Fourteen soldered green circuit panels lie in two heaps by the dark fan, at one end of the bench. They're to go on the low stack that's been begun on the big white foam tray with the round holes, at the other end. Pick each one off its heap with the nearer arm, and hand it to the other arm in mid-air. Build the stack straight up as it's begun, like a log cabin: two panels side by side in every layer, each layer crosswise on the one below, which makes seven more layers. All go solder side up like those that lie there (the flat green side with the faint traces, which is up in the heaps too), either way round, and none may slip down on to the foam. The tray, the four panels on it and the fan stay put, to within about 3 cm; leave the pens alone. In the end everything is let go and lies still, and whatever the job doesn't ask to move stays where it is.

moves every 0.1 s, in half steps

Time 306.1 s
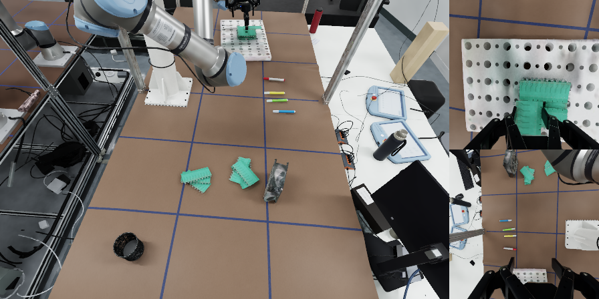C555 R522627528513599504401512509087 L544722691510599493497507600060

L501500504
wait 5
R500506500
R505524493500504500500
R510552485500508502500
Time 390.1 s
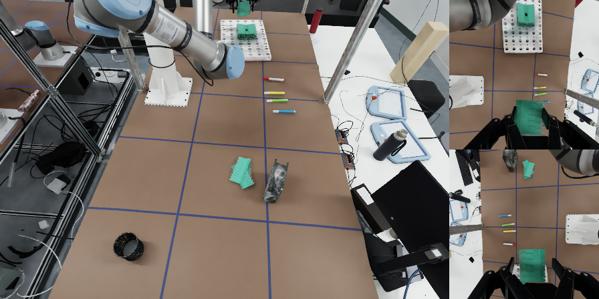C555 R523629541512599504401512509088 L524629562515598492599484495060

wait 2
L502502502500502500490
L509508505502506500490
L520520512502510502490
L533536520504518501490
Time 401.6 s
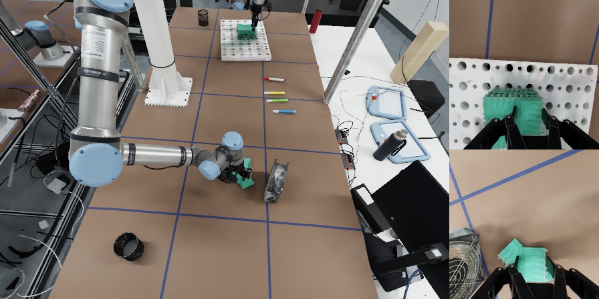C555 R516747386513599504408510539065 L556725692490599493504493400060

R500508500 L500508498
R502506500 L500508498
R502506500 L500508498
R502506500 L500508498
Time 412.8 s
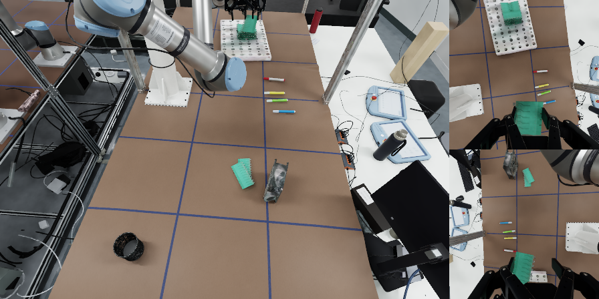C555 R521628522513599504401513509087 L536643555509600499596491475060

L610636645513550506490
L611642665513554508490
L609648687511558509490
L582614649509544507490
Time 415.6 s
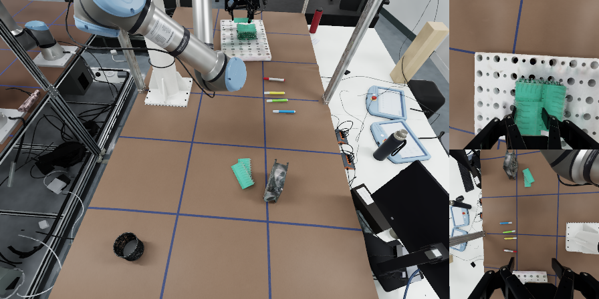C555 R521628521513599504401513509087 L547717710490599507506508400060

L485508526
L492504513
L497502506
hold
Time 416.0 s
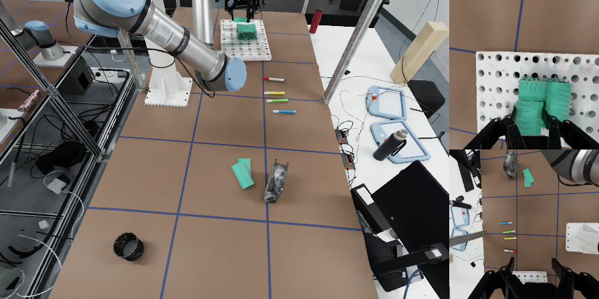C555 R521628521513599504401513509087 L546718712489599507504507400060

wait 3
R500502500
R504508497500504502500
R511516494500510502500
R519530491502518502500
R530544484502526502500
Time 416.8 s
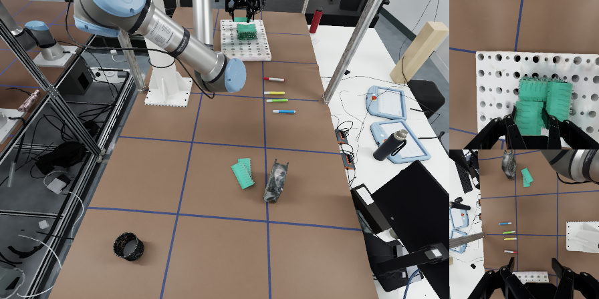C555 R522630521513599504402512512087 L546718712489599507504507400060

R540556479504534501500
R547570472504540501500
R554584465506548501500
R559596456506554501500
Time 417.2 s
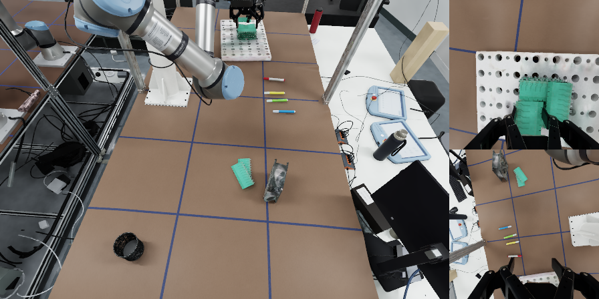C555 R527638518513599504405511528087 L546718712489599507504507400060

R564608447506562501500
R565620439508568501500
R567630427508572501500
R566638417508576501500
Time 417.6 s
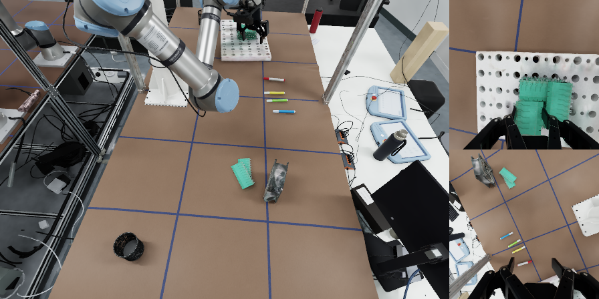C555 R535651511513599503416510553087 L546718712489599507504507400060

R564646405510582503500
R562652391510586503500
R557656380510588503500
R551660366512592502500
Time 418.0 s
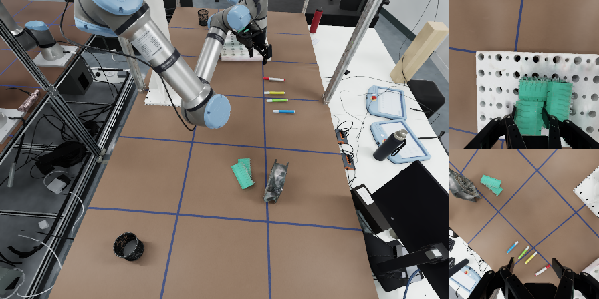C555 R542669499514599503439506579087 L546718712489599507504507400060

R543662355512594502500
R534662344512594502500
R525662335512596502500
R513660327512596502500
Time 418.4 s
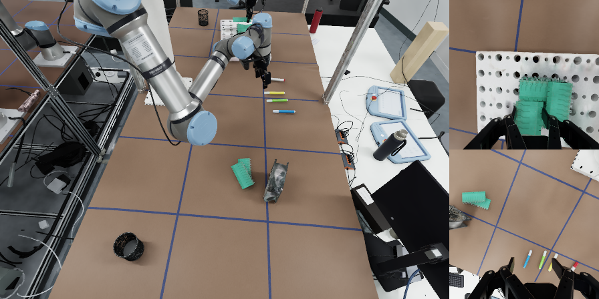C555 R547689482514599503474501596087 L546718712489599507504507400060

R502656318512598502500
R491650312512596502500
R481642307512596502500
R470634304512594502500
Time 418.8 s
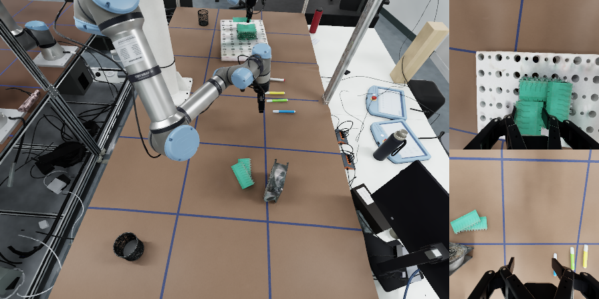C555 R546707460514599502513496599087 L546718712489599507504507400060

R462626303512592500500
R452616305512590500500
R444606308512588500500
R437596315510584503500
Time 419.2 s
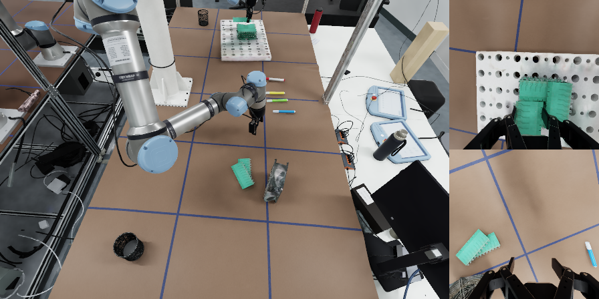C555 R541722437514599502549491587087 L546718712489599507504507400060

R432586321510580503500
R427576330510576503500
R426566340510570501500
R426558352510566501500
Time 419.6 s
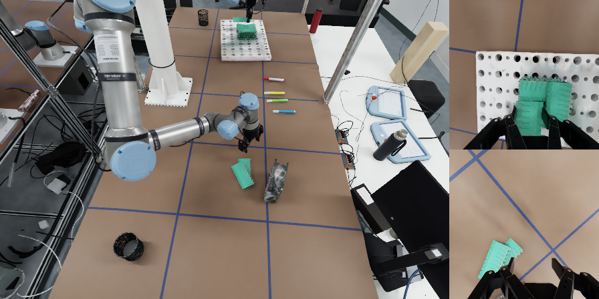C555 R533731417514599502574488566087 L546718712489599507504507400060

R430548366508560501500
R434540380508552501500
R440532397506546501500
R448526414506538501500
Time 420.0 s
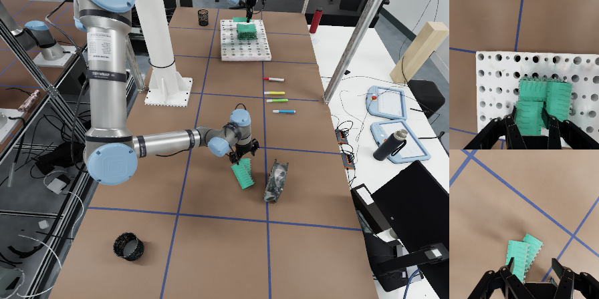C555 R525737402514599502587487548087 L546718712489599507504507400060

R459520431504530501500
R469514452502522500500
R482508468502514500500
R489504481500508500500
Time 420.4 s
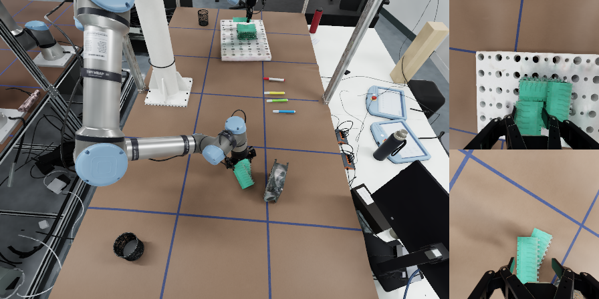C555 R521738396514599502591486538087 L546718712489599507504507400060

R494502489
R497500494
R499500496
hold
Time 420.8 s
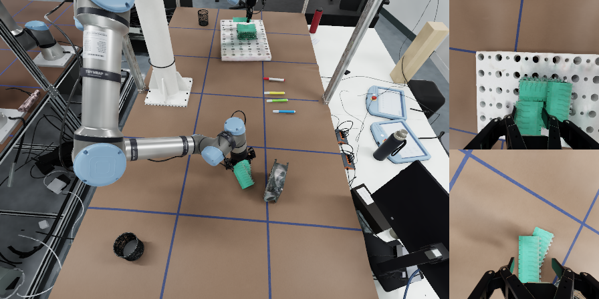C555 R520739395514599502592486537087 L546718712489599507504507400060

hold
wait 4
R497506506500500500478 L510506501
R494514513500500500478 L518510500
R490518517500500500478 L526512501
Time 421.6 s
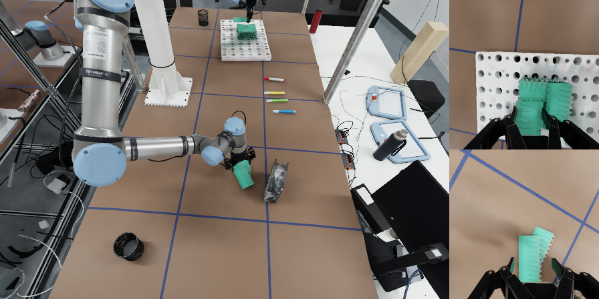C555 R520739395514599501592487537082 L547718712489599507504507400060

R488522520 L530514500
R488522520502500500490 L532514500
R490520517 L528512500
R492520513 L524512501
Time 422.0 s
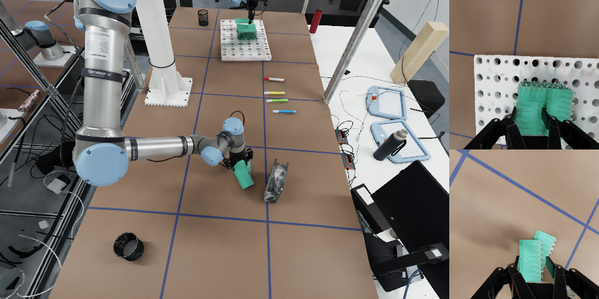C555 R519741397514599502592486537065 L550720712489599507504507400060

R493520511 L520514501
R493520509 L518514502
R495520509 L516516502
R497520508 L514516502
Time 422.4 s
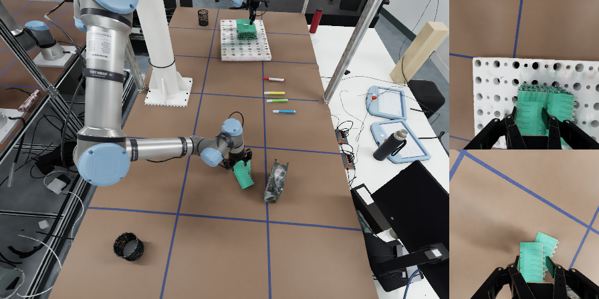C555 R518744398514599502592486537065 L553722712489599507504507400060

R497518508 L512516502
R497516508 L510514501
R499514508 L510512501498500500490
R499514506 L508510501
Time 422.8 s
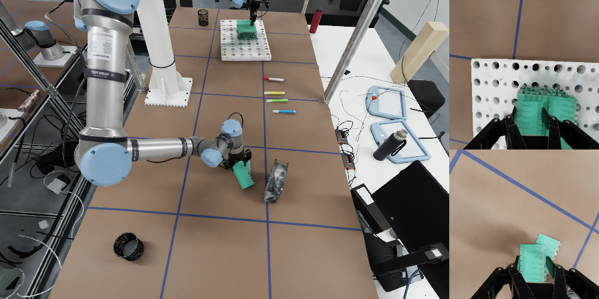C555 R518745398514599502592486537065 L554723712489599507504507400060

R499512506 L508510501
R499512506 L508510501
R499510506 L506508501
R499510506 L506508501
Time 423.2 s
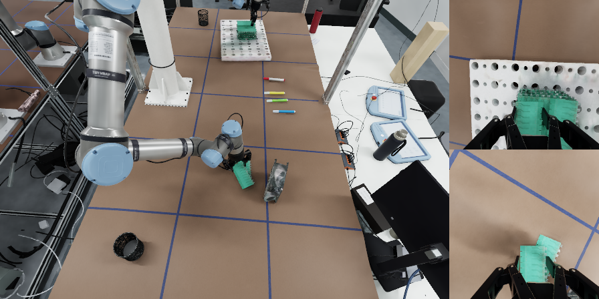C555 R518747399514599502592486537065 L555724712489599506504507400060

R499510504 L504508499
R499510504 L502508500
R501510504 L502508500
R501510504 L500508500
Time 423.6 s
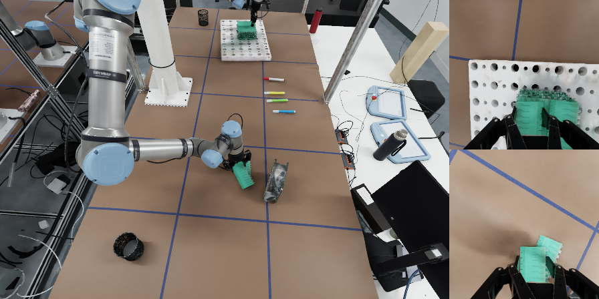C555 R518748399514599502592486537065 L555725712489599506504506400060

R501508504 L500508500
R501508504 L500508500
R500508502 L500508500
R500508502 L500508500
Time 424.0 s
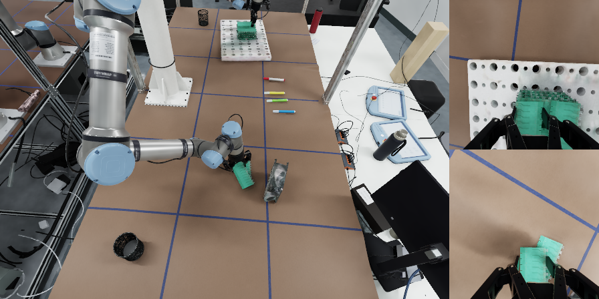C555 R518748399514599502592486537065 L555726712489599506504506400060

R500508502 L500506500
R501508504 L500506500
R501506504 L500504500
R499504504
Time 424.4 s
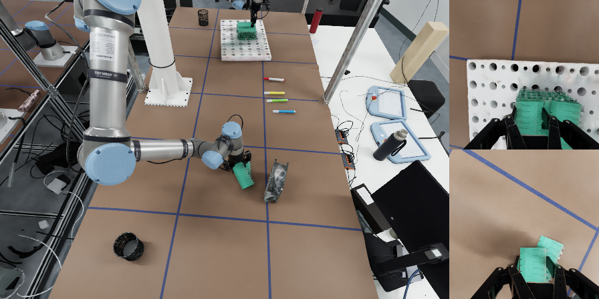C555 R518749399514599502592486537065 L555727712489599506504506400060

R498504502
R498502502
hold
hold
hold
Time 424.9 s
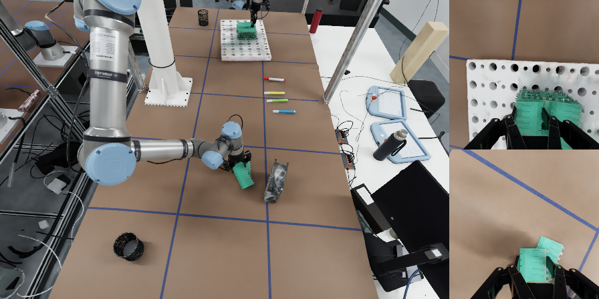C555 R518749399514599502592486537066 L555727712489599506504506400060

R500500500 L500500500500500500514
R500498500 L500500500500500500511
L500500500500500500511
L500500500500500500511
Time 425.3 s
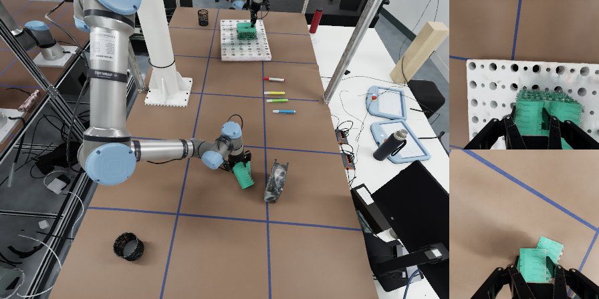C555 R518749399514599502592486537066 L555727712489599506504506400067

R498498500500498502493 L500500500500500500508
R498498500500498502493
R498484500500498502493 L500486500
R500470500 L500472500
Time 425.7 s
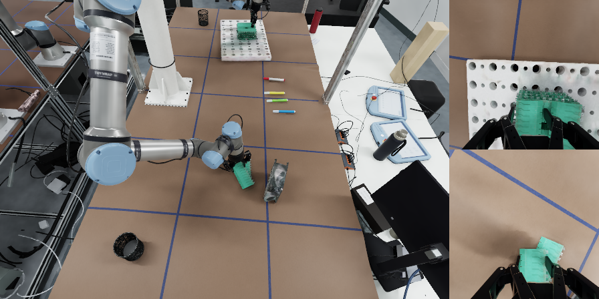C555 R518749399514599502592486537061 L555727712489599506504506400071

R501442520498490500466 L495444478500496500509
R501416538498480502466 L490420457498490500509
R502402564496466503466 L485412429498480500517
R501396585497452504490 L478408408496474499517
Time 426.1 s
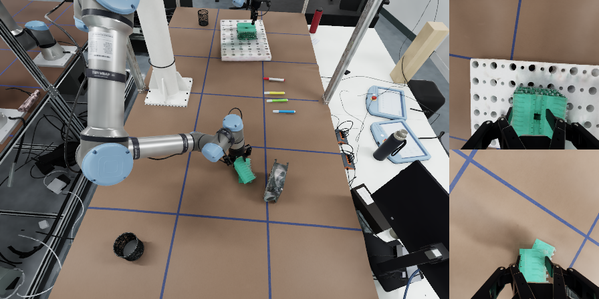C555 R518741404513599503589487544060 L554719707489599505507506400079

R501394599497444504490 L476410392496468499510
R502394609497436504490 L472412383496464499508
R503396615497434504490 L472414377496462499500
R503396617497432504490 L471416371496462499500
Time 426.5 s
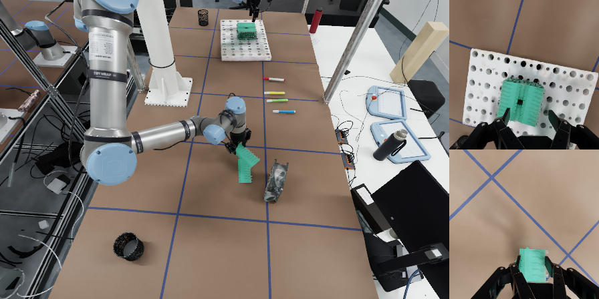C555 R518728416510599504575490565060 L551708694489599502521504402087

R503396617495432505490 L471416369496462497500
R504396619494432503490 L471416369496464497500
R504396619494432503490 L471416369496464497500
R504396619494432503490 L473416368496464497500
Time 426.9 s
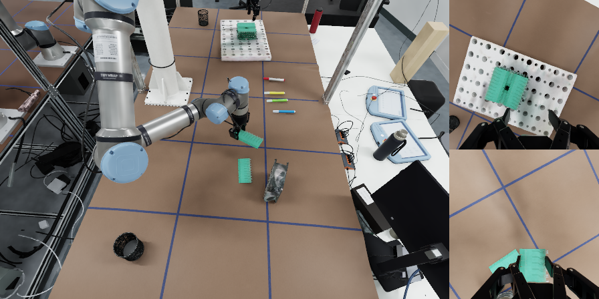C555 R519716430507600504554493584060 L548698678491600499536502407087

R502398619494430503490 L473416370497462496500
R500398619494430503490 L473416370497462496500
R500398619494430503490 L471418371497462496500
R500398619494432501490 L471418371497462496500
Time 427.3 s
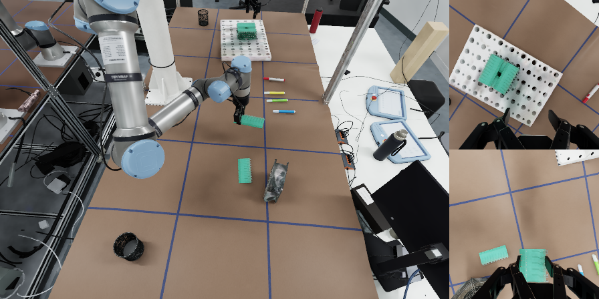C555 R520704445505600503528495596060 L545688663493600496550500414087

R500396619494432501490 L471418371496462497500
R502396619494432501490 L471416371496462497500
R502396619494432499490 L471416371497462496500
R502396619494430499490 L471416371497464496500
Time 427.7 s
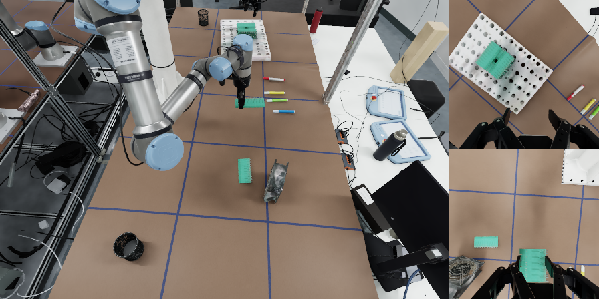C555 R520692459504600502500498600060 L542679647495600494563498423087

R502398619494430499490 L471416371497464496500
R502398619494430499490 L471416371497464496500
R502398619494430499490 L473418370497462496500
R502398619494432497490 L473418370497462496500
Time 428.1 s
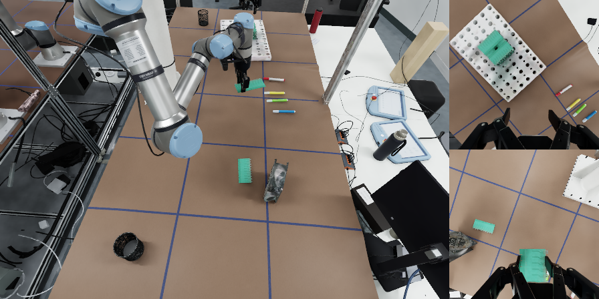C555 R520680473504600501471501596060 L539669631498600492574497433087

R502398619494432497490 L473418370497462496500
R502396619494432497490 L471416371497462496500
R501396617494432497490 L471416371499462496500
R501398617494430497490 L471416373499462496500
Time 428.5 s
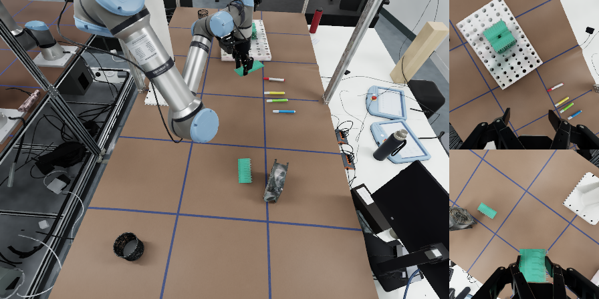C555 R521668488506600500445504584060 L536659616501600491584495446087

R501398617495430495490 L471416373499464496500
R501398617495430495490 L471416373499464494500
R502398619495432495490 L471416373499464494500
R504398619495432495490 L471416371499462494500
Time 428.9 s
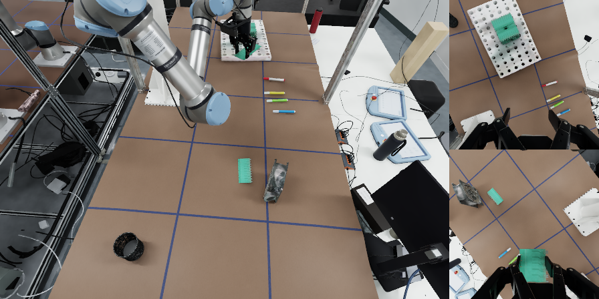C555 R521656502508600500424506564060 L532649600504600492591493459087

R504400619495432495490 L471416371499462496500
R504400619497432494490 L471416371499462496500
R502398619497430494490 L473418372499462496500
R502398619497430494490 L473418372499462496500
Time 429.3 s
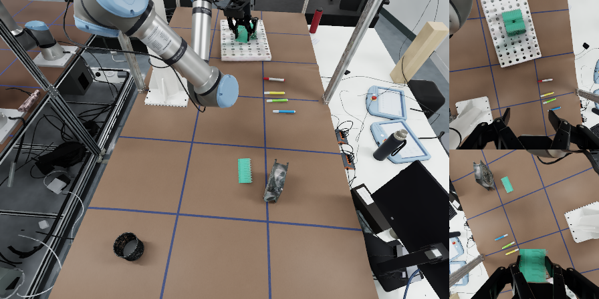C555 R522644516510599501409509540060 L529639585507599492596491474087

R502398619499434494490 L473418372501464496500
R502398619499438494490 L471418373501466496500
R503406611499452494490 L472422381501474496500
R501414601499464496490 L475428390500480498500
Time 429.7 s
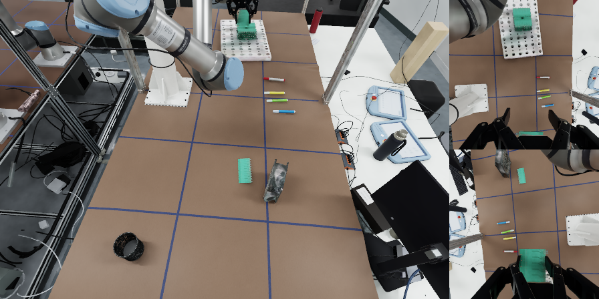C555 R522632530512599503402512516060 L526629570510599494599489488087

R502436572500478498490 L482448422500488498500
R500458546500488498490 L487466449500494500500
R499476526500494500490 L492480473
R500488512 L496490486
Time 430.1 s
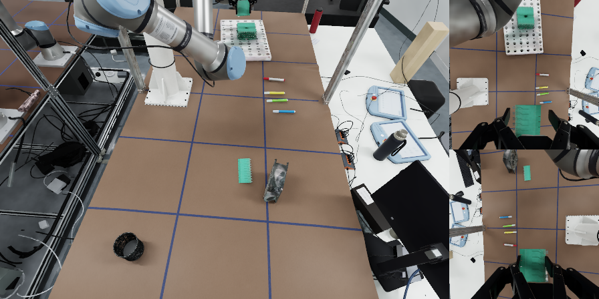C555 R523626537513599504401512509060 L524624562511599494599489491087

R499494506 L497496494
R498496502
hold
hold
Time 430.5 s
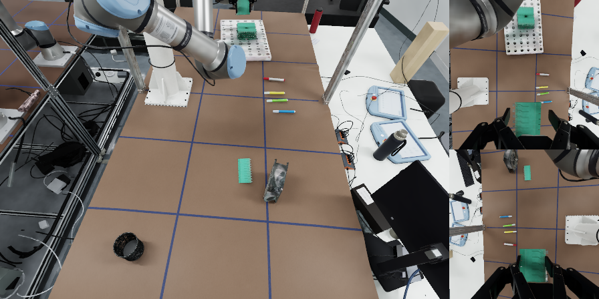C555 R522626538513599504401512509060 L524624561510599494599489491087

hold
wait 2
L500502498500498500485
L500504498500498498485
L499504496500498498485
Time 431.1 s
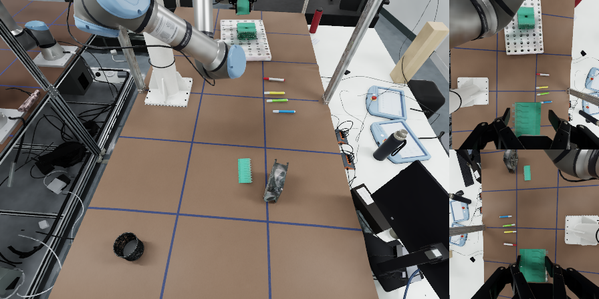C555 R522626538513599504401512509060 L524624561511599494599489492081

L499506496
L499506496500498498500
L499506496
L499508496500496500500
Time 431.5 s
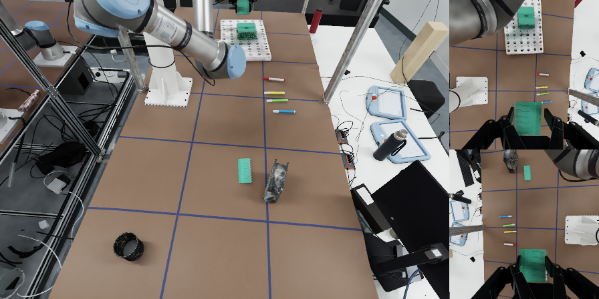C555 R522626538513599504401512509060 L524625561511599494599488493072

L499508494
L499508494500496500500
L499506496
L499506496
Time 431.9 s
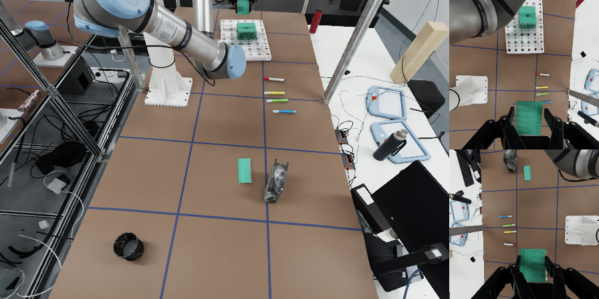C555 R522626538513599504401512509060 L524625560511599494599488494072

L500504498
L500504498
hold
L500502500500500500460
